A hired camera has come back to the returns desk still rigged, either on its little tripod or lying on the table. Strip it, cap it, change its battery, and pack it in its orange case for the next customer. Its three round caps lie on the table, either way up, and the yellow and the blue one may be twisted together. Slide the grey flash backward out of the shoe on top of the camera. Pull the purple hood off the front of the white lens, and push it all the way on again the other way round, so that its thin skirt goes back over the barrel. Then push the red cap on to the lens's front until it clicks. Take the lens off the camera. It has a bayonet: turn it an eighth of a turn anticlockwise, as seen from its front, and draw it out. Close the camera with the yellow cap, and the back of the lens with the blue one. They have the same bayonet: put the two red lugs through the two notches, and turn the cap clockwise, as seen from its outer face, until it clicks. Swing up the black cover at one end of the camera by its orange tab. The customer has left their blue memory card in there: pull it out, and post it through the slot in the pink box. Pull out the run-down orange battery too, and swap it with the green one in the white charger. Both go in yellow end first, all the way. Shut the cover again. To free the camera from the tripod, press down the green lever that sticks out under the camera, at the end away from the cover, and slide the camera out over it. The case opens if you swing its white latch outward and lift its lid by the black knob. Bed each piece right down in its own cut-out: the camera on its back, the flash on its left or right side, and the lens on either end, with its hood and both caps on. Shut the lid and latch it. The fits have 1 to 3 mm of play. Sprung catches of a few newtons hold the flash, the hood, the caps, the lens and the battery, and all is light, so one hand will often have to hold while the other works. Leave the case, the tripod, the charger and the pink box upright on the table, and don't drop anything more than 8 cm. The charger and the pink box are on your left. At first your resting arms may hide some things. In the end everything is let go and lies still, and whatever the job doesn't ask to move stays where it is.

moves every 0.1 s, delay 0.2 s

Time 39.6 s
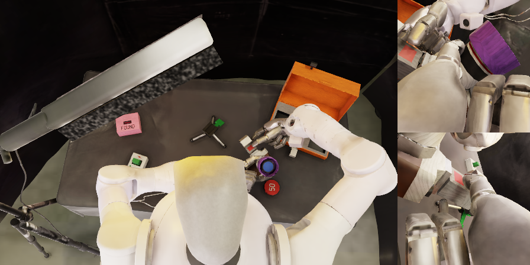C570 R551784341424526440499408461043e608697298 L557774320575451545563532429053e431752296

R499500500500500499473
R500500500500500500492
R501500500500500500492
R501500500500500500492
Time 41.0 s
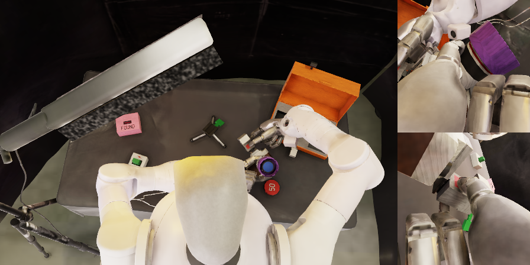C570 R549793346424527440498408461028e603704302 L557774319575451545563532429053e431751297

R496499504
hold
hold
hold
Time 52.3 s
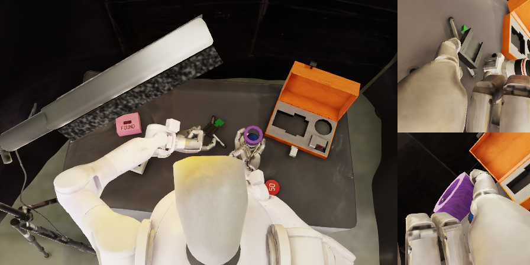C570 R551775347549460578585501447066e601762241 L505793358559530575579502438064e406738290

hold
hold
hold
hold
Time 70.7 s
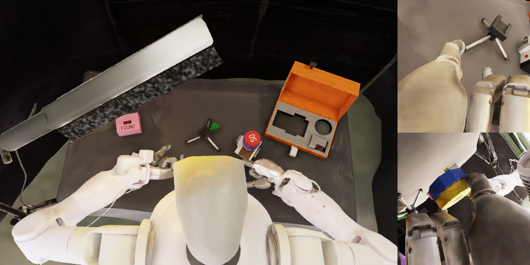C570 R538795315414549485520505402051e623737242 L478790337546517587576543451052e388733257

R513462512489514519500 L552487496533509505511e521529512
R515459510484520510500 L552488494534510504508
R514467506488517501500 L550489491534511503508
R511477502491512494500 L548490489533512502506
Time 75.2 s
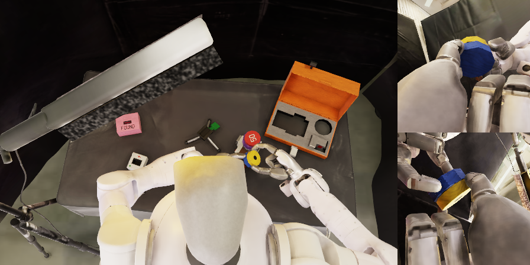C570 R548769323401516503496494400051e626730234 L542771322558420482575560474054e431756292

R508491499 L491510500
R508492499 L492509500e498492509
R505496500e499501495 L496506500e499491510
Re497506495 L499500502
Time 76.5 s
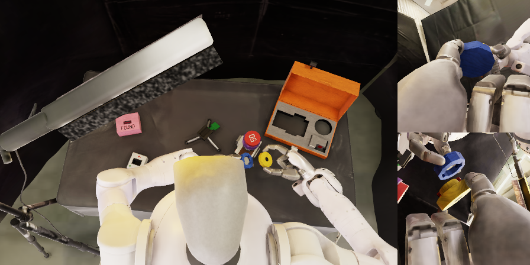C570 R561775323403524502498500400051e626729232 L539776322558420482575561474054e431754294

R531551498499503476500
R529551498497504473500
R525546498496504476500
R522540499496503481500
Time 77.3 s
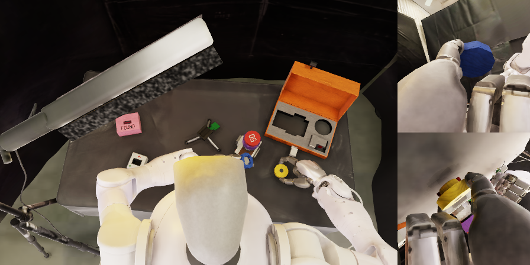C570 R583812321432573505492498400051e625731233 L539776322558420482575561474054e431754294

R500503500
hold
hold
hold
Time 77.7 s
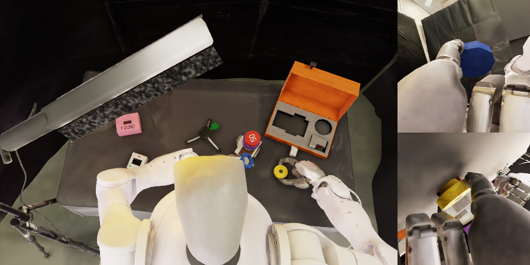C570 R584814321432573504492498400051e625732234 L539776322558420482575561474054e430754294

hold
R501500500500500500524 L499495505504497504490
R501500500500500500524 L498490511509495507490
R500500500500500500512 L497486521517491512490
L498482528523487517490
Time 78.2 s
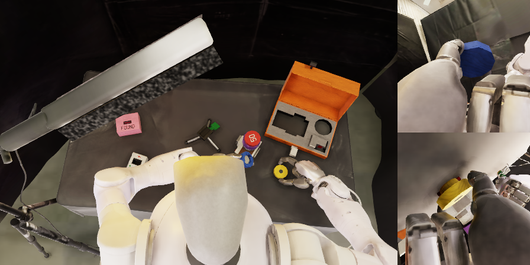C570 R584814321432573505492498400063e625732234 L539774323561423481574564479054e428752294

R500494500 L498485532525486518490
R500487500 L499489533526487518490e487473513
R490479505504507499500 L502496535528487517490e495476514
R480474510507514497500 L503502537529488516490
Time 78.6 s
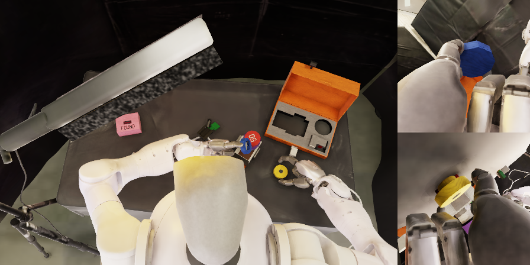C570 R584812322432573505492498400070e625731234 L538768335582450472555582517054e420743298

R467477519508524499500e500497493 L505506537528490514490
R457479529511532502500e485531487 L507510539528490512490
R457483534507534509500 L506509530522493508490
R459486536502533515500 L504506520515496504490
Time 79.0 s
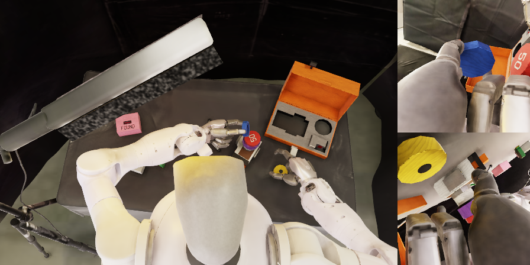C570 R573802329439573532463510408070e625729232 L540769351595484473530574560054e421736304

R470491526499523514500 L502503510507498502490
R481496516498513512500 L501501502
R492499507498506506500
R498499502e492506497
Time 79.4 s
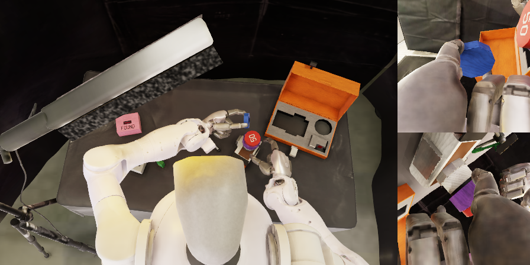C570 R558797341446562557428502430070e611750228 L541771359597494477522564574054e425736306

Re495504496
hold
hold
hold
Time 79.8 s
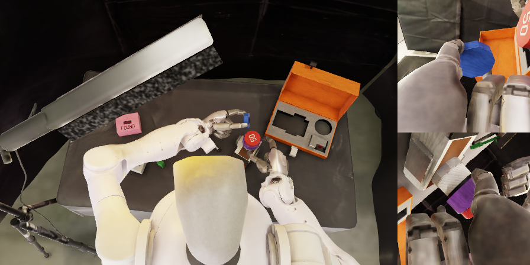C570 R557797342446561558426498433070e608754228 L541771359597494477522564574054e425736306

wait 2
R497503503
R495506506
R492508510
R489510512e476520502
R491508509e475518498
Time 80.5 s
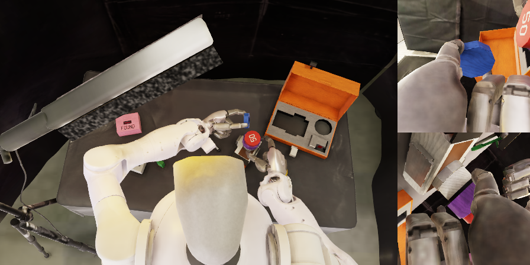C570 R555799344446561558426498433070e605756229 L541771359597494477522564574054e425736306

R494506506
R497502503500500500471
R499500501500500500471
R500500500500500500490
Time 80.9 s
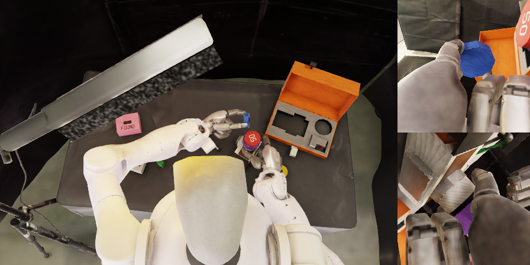C570 R552802347446561558426498433062e599762230 L541771359597494477522564574054e425736306

R500500500500500500494
R500500500500500500494
R500500500500500500494
R500500500500500500504
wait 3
R500500500500496500500
R500500501500492500500
R501500501500486500500
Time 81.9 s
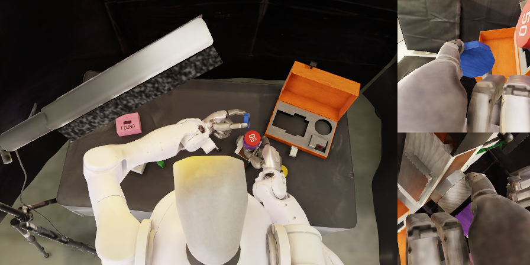C570 R552802347445561557427498432051e599761230 L541771359597494477522564574054e425736306

R502500501500480500500e517489508
R503500501500478499500e518488513
R502500501500478500500
R502500501500478500500
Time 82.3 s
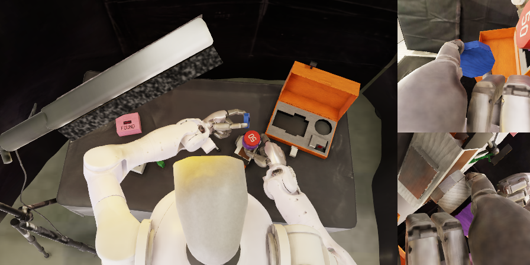C570 R552802348432560542446498416051e605758234 L541771359597494477522564574054e425736306

R502500502500478499500
R501499502500478500500
R501499502500479500500
R501499502501485500500
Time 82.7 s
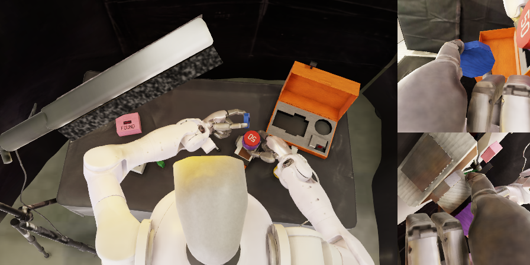C570 R552802348422560517478498403051e611754242 L541771359597494477522564574054e425736306

R501499501500490500500
R500500501500495500500e503496509
hold
R501494500
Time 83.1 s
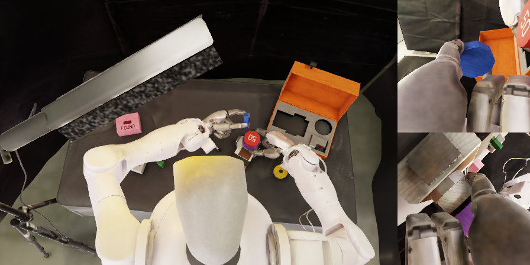C570 R553802348420560501498498400051e612753250 L541771359597494477522564574054e425736306

R501489500
R500487500
R500487500
R500493500
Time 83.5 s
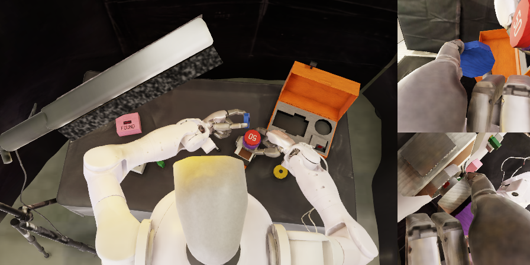C570 R553799348420560501498499400051e613751250 L541771359597494477522564574054e425736306

hold
hold
hold
R504496500498503506500
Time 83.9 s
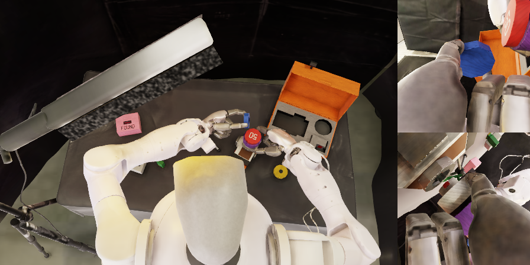C570 R553797348420560501498499400051e614750249 L541771359597494477522564574054e425736306

R508492499495506512500
R513485501492511522500
R516479504490516530500
R512477508490517532500
R508475513491517533500
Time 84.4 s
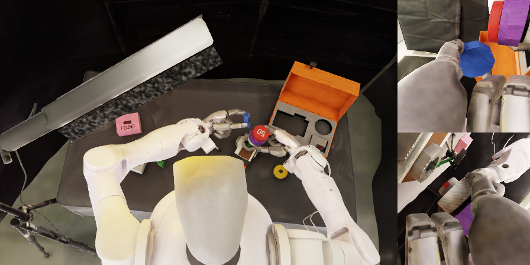C570 R557791349408537508487487402051e613751246 L541771359597494477522564574054e425736306

R503473516492517533500e485514491
R499472517493517533500e482516493
R495471513495515534500 L499499500500500498490
R491470509497514535500 L499498500499499497490
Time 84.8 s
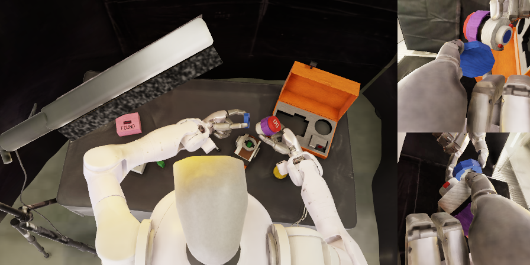C570 R559779355406491531474463411051e606757240 L541771359597494477522564574054e425736306

R492477504498510526500 L499497500498499497490
R493484499499507517500 L498497501498499496490
R497493498500504508500 L499498500
R499499499
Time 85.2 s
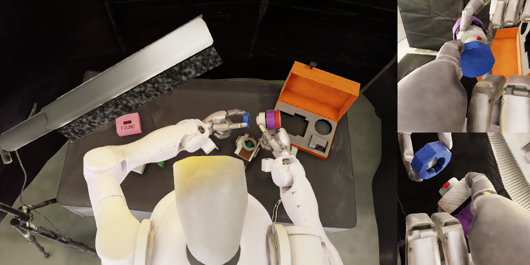C570 R556767358425454548478448417051e596765236 L541771359597490478523564573054e425736306

hold
Re504498502
Re504498502
hold
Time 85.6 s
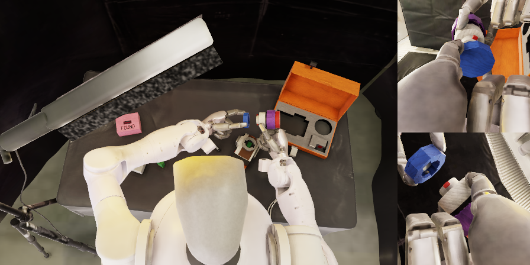C570 R556766358428451550479447418051e594766235 L541771359597489478524564573054e425737305

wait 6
L501500500
L502499500
L503499500
L504499500501500501490
L504499500
L503500500
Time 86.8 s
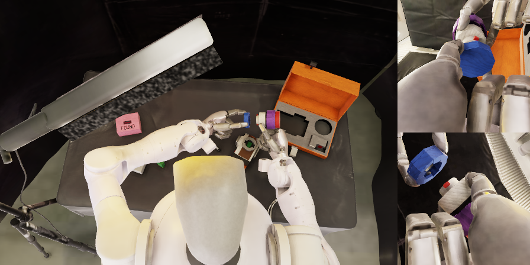C570 R556766358428451550479447418051e594765235 L542770359597488478524564573054e426737305

L503500500
L504499499
L504499499
L503500500
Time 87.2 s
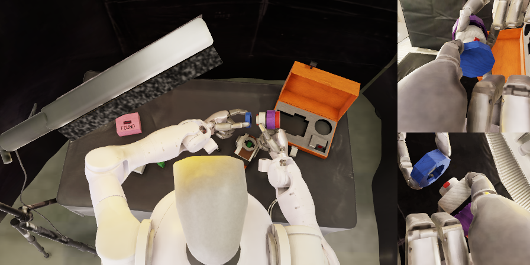C570 R556766358428451550479447418051e594765235 L543770359597489478524564573054e426737306

L503500500
L504499500500499501490
L504499500
L504499499
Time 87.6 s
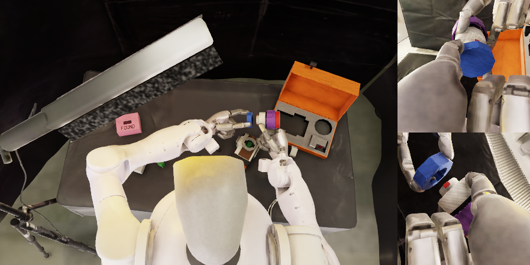C570 R556766358428451550479447418051e594765235 L544769358597489478523564573054e427737306

L503499500501500501490
L503499500
L504500499
L504500499
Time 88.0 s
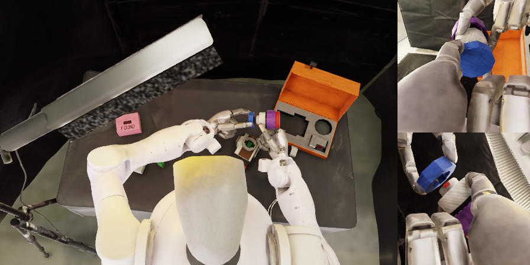C570 R556766358428451550479447418051e594765235 L546769358597490479523564574054e428737307

L503500500
L503500500
L504499500
L504499500
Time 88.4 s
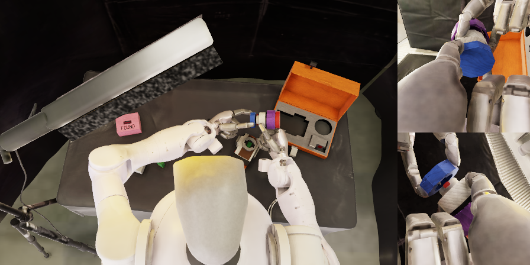C570 R556766358428451550479447418051e594765235 L547769358597490479523564574054e429737307

L503500500
L503500500
L503499500
L503499500
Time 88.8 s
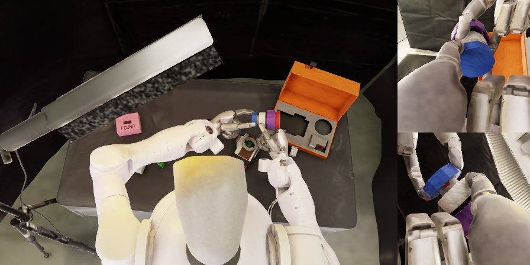C570 R556766358428451550479447418051e594765235 L548768358597490479523563574054e430737307

L504500500
L504500500
L503500500
L503500500
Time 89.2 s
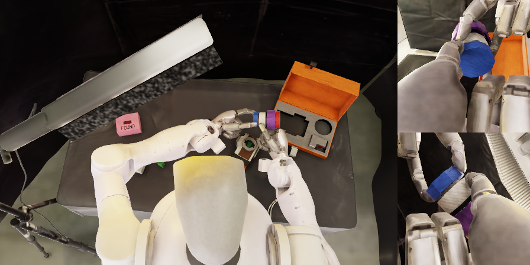C570 R556766358428451550479447418051e594765235 L550768358597490479523563574054e431737308

L503500500
L503500499
L500500500
L500500500
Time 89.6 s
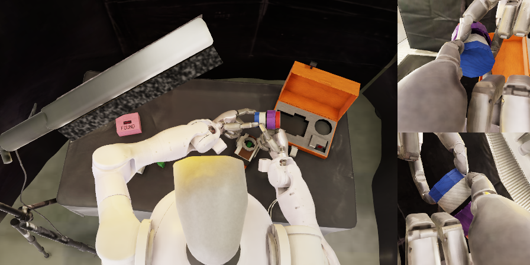C570 R556766358428451550478447418051e594765235 L551767358597490479522563574054e431737308

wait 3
L501501500505498499490
L501501500510497499490
L501502500518495499490
L501502501525493498490
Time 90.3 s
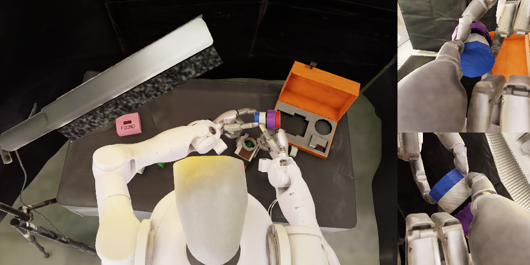C570 R556766358428451550478447418051e594765235 L551767358598491480522559578054e432738308

L501502501527493498490
L501503501527492498490
L501502501526492497490
L501502501526493498490
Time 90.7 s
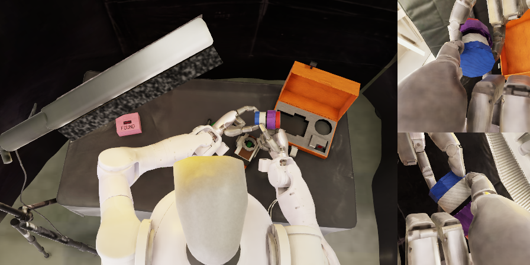C570 R556766358428451550478447418051e594765235 L551768359599494487514525596054e435741306

L501502501520495499490
L502501500513496499490
L501501500506498499490e505511493
Le501508494
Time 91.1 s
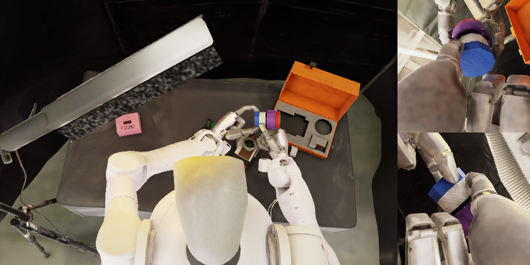C570 R556766358428451550478447418051e594765235 L551769359600494495505492600054e440746305

hold
hold
hold
L501500499500500501523
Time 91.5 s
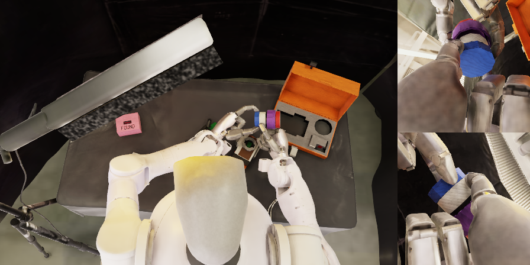C570 R556766358428451550478448418051e594765235 L551769359600493496504489599054e441748303

L501501499500500501523
L500500500501500500514
hold
hold
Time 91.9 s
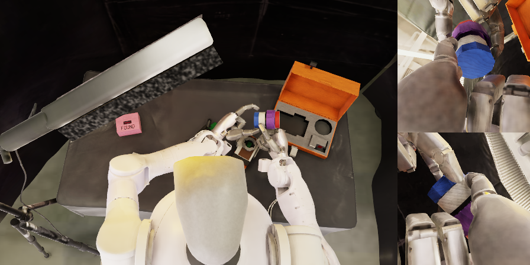C570 R555766358428451549479448418051e594765235 L551769359600494496504489599071e441748303

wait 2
L494502501
L487504501
R510504501498501494500 L472503501496495499500
R520508501496502488500 L460501502492490498500e464508481
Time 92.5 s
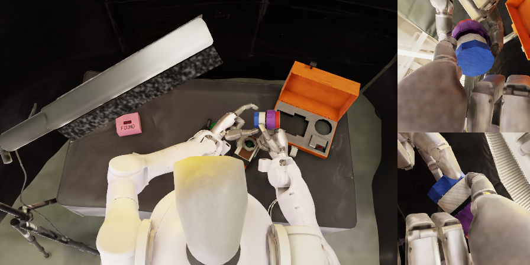C570 R556766358428451550479447418051e595765235 L550769359600494496504488599072e439749302

R535514502494504479500 L447500501486482497491e455509471
R547519502492505472500 L439497498482476495491
R553518502492505471500 L435500496483476494481
R555517503491505471500 L433503494485477494485
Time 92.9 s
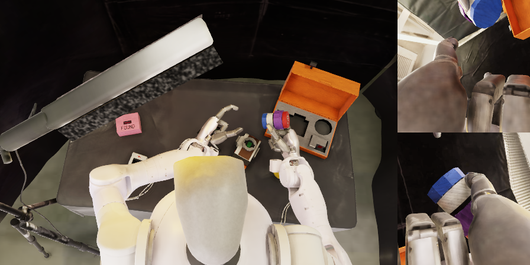C570 R568771359421474556462449423051e603759234 L531769359598490517483504598068e424751293

R556517504491505472500e533465505 L434506492486478494480
R556517504493505473500e529466508 L435508491487479494485e477518435
R555517504493505474500 L436512488488481493479
R555518505493505475500 L436515486488482492485
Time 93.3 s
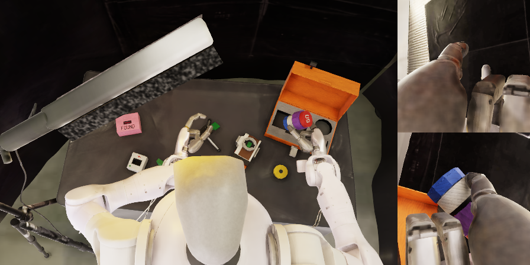C570 R592780361424516563436462433051e616746235 L503769356585488552452528583037e409752276

R554521506494504477500 L437514485490482491486
R552523507495503479500 L438515483491483490491
R545527509496503482500 L439516481491484489500
R539531510497502484500 L441516480491484488500
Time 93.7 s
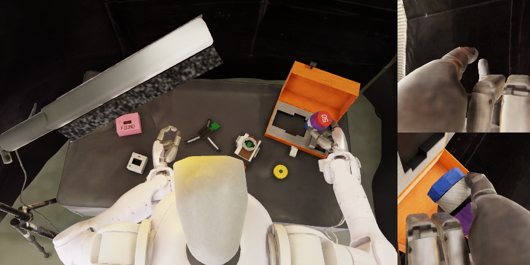C570 R616789363441548565421482441051e622739240 L475774350565488575437548561008e405756248

R525525507499501490500 L444517476491485485500e510493443
R513517506500501495500 L446518473492486482500e516491441
R506509503 L460515477493489484500
L474509482495493487500
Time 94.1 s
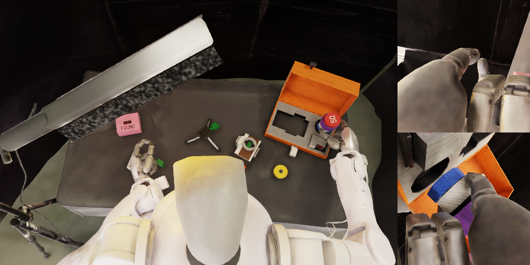C570 R631801366453561564418496443051e620743247 L450780341543488590438568539005e406752227

L488504490498497493500
L498502497e506501494
Le505503497
hold
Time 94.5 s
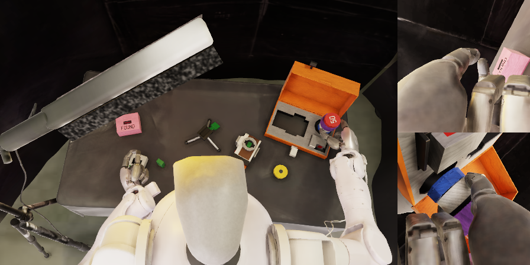C570 R632803366454562564417497444051e619744248 L440783335533487594446579530005e409749216

hold
hold
R500502501501499499500
R499505503502498498500
R498510503
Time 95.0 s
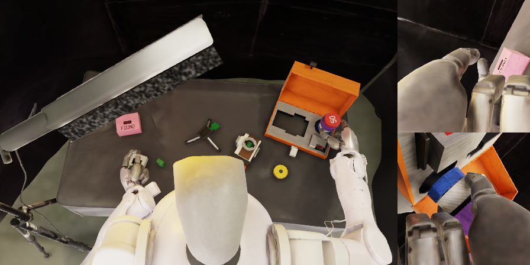C570 R632803367454561564418498443051e619744248 L440784335533487594446579530005e410750215

R499512502501499499500
R499509501
R499506500
R499504500
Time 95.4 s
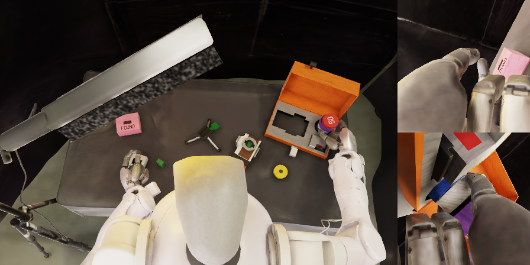C570 R632806368454561565419501442051e617747251 L440784335533487594446579530005e410750215

hold
hold
hold
R500500500500500500532
